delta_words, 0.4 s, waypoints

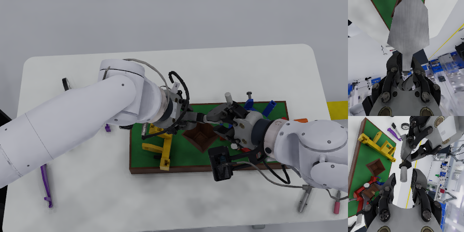R 93 705 292, -70 53 48, -23 -80 55, 37. L 31 728 312, 50 85 19, 11 -28 95, 23. Camera 1019, 0 92 39, 100 0 0

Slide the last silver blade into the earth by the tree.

R left 10 down 8 away 6 tipaway 0 open 1 L tipaway 0 close 23
